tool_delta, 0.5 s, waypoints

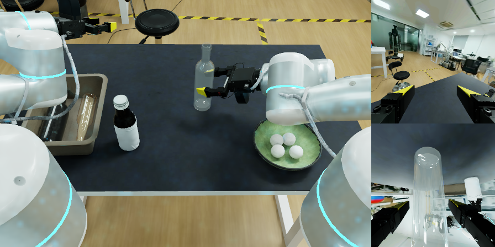R 62 680 774, -88 37 31, -34 -1 -94, 81. L -246 532 877, 62 30 72, 78 -18 -59, 82. Camera 789, 1 75 66, 100 -1 0

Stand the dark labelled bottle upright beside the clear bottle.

R508498473500500500501
